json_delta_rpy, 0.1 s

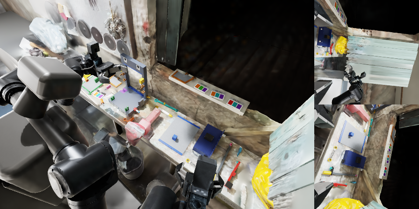R 259 -442 234, 78 27 -57, 35 -93 4, 107. L 351 45 315, 10 -99 13, -99 -9 10, 107. Camera 12 -461 824, 48 41 -77, 65 -76 0

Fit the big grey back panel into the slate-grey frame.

{"left": {"position": {"x": 9.4, "y": -24.8, "z": -8.8}, "rotation": {"roll": 1.3, "pitch": 1.4, "yaw": -1.3}}}
